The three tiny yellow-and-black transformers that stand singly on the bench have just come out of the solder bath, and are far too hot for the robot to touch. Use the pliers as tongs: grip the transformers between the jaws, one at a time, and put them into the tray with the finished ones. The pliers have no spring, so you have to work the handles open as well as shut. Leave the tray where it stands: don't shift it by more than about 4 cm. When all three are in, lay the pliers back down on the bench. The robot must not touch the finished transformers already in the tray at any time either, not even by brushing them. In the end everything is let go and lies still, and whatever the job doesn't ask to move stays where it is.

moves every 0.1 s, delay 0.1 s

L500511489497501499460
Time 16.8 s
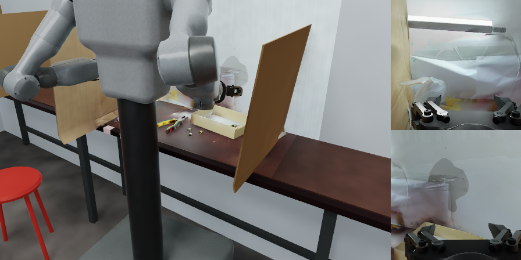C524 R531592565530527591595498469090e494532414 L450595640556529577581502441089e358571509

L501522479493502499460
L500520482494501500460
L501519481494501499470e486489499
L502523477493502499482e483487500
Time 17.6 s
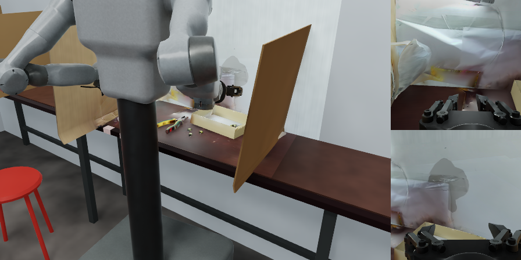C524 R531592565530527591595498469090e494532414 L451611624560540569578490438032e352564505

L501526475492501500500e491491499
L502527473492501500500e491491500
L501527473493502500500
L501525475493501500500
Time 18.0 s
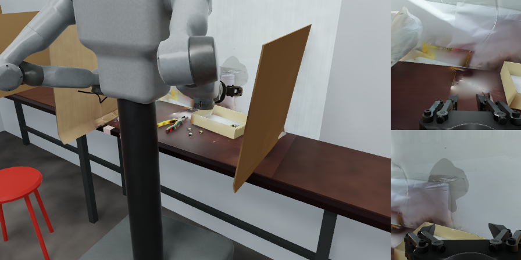C524 R531592565530527591595498469090e494532414 L451620616561546564577483438031e350561504

L501524477493501501500
L501521479493501500500
L500517483495501500500
L500510489e495497503
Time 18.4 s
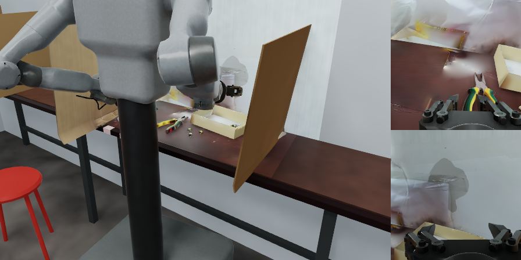C524 R531592565530527591595498469090e494532414 L452629606562552558576477439031e349559502

L501508491497500500500e494498504
L501508491
L501509491498501501500
L500508492498501501500
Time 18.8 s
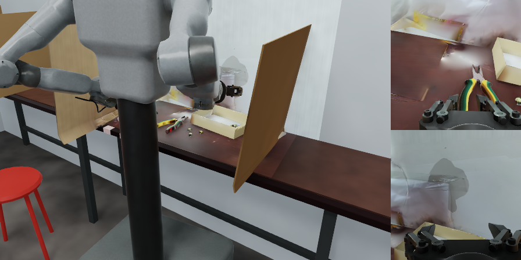C524 R531592565530527591595498469090e494532414 L452632603563554556576476439031e348558502

L500507493498500500500
L500506493498500500500
L501506492497500500500
L501506493
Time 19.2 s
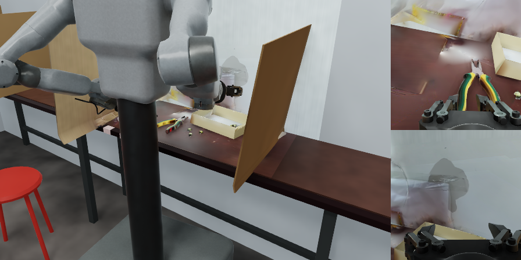C524 R531592565530527591595498469090e494532414 L452635601562555555576475440031e348558502

L501504495e497499503
L500502497e496499504
hold
hold
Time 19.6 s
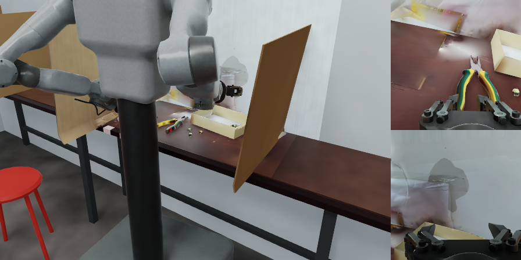C524 R531592565530527591595498469090e494532414 L452636600562556554576474440031e347558503

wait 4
L505507508500503500500
L510511516500505500500
L508509517501504500500
L506509511500503500500
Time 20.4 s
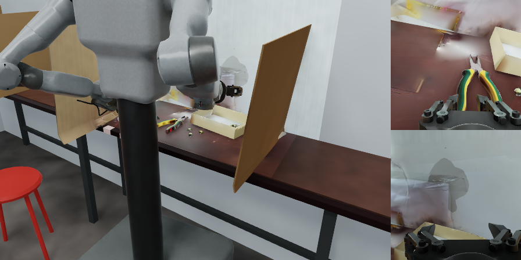C524 R531592565530527591595498469090e494532414 L454638602564556552573473438031e347561507

L505512507500503500500
L504511508500503500500
L503508505
L503506504
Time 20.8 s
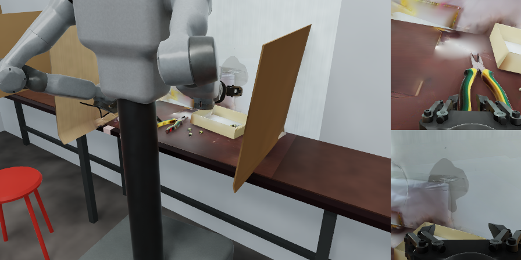C524 R531592565530527591595498469090e494532414 L456643606567556549571473434031e348565512

L504506502
L504506503
L504506503
L504506503
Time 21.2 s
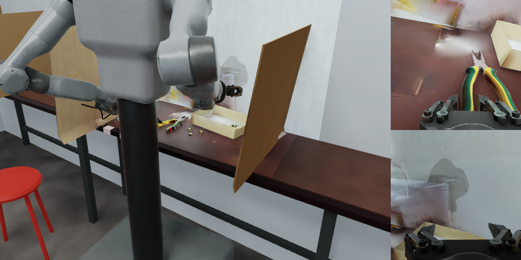C524 R531592565530527591595498469090e494532414 L457645607567557549571473434031e349567514

L503504502
L502501501500501500468
L502500501500501500468
L501500501501500500479
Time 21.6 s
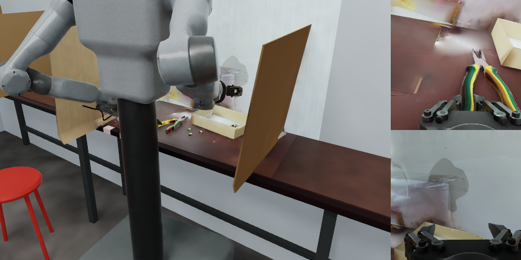C524 R531592565530527591595498469090e494532414 L457647607567557548570473434021e350568514

L501500501501500500479
L500500500500500500479
hold
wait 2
R498500502501500506460 L498492499499499499490
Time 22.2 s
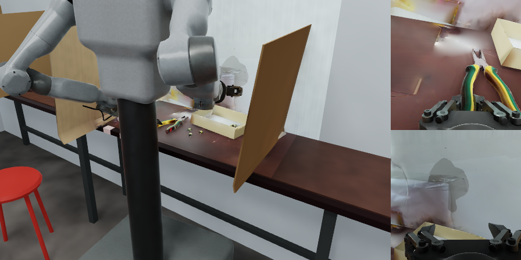C524 R531592565530527591595498469090e495532414 L457647607567556548570474434021e350568514

R495500504502500512460 L496484498
R494499506503499516460 L496476499498497497490
R493499507504499518478 L497472499497496496490
R493498507503500517490 L499473497495495496490
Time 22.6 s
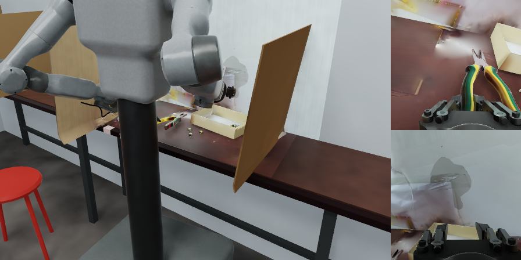C524 R528593567524530592593518469044e496532414 L456641606567557548571470437021e349565512

R492498507502500518500 L500474497494495495490
R492497508502500518500 L503475496493494493490
R493498508502500518500 L504476495491494492490
R492498508501500518500 L506476493489493491490
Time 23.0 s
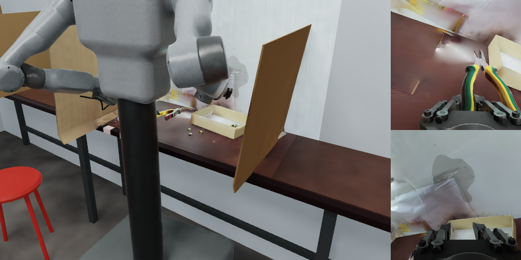C524 R525593569516534593585543469038e499533414 L456633603568557547573458446021e349562506

R492498508501500518500 L506475495488493490490e499495494
R491496508501500517500e499509503 L508476493487493490490e495495499
R492498507500501517500e498510504 L508478493487493491490
R493497508499502517500 L509480492486493490490
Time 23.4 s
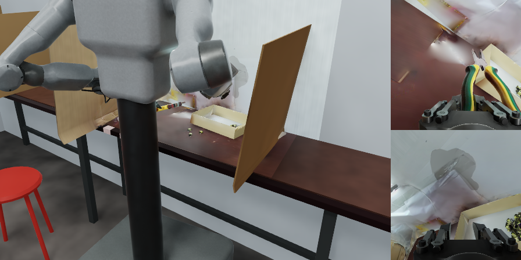C524 R521594571508537593572562469038e500536415 L458626600570556543571441461021e350561504

R493498507499501516500 L509481493486493490490e499498499
R493496508499501515500 L508483494486493491490e493498505
R494499507498502516500 L510483491485494492490
R493497508498502516500 L510485490485494492490
